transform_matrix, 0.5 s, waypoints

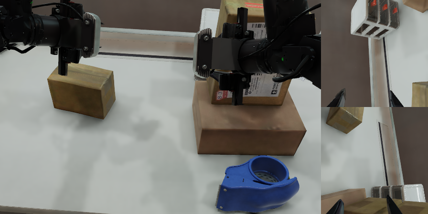R 415 -74 254, 63 59 -52, 64 -1 77, 45. L 493 164 247, 62 -67 -41, -51 6 -86, 47. Camera -117 10 623, 73 1 -69, 5 -100 3
right matrix: -0.442 0.643 0.626 0.415 0.810 -0.013 0.586 -0.074 0.385 0.766 -0.515 0.254; gripper: 0.045
left matrix: -0.601 -0.505 0.620 0.493 -0.739 0.056 -0.671 0.164 0.304 -0.861 -0.407 0.247; gripper: 0.047

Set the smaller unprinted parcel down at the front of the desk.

right matrix: -0.239 0.693 0.680 0.453 0.884 -0.134 0.448 0.075 0.402 0.708 -0.581 0.127
left matrix: -0.612 -0.558 0.560 0.522 -0.717 0.093 -0.691 0.322 0.333 -0.825 -0.457 0.138
